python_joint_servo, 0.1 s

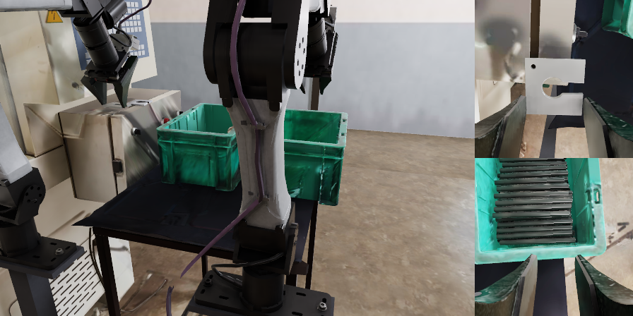R joints -3 74 76 -39 1 1, 364 -252 281, 80 -6 -60, -8 -100 0, 32. L joints -6 81 83 -61 -7 -6, 313 213 235, 52 7 -85, 5 -100 -5, 49. Camera -418 -317 424, 89 27 -37, 29 -96 -1
right.servo_j([-0.047, 1.286, 1.327, -0.677, 0.023, 0.015])
right.gripper.move(0.032)
left.servo_j([-0.106, 1.410, 1.443, -1.070, -0.123, -0.108])
left.gripper.move(0.049)

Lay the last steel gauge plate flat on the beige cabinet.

left.servo_j([-0.075, 1.436, 1.482, -1.006, -0.081, -0.032])
left.gripper.move(0.006)
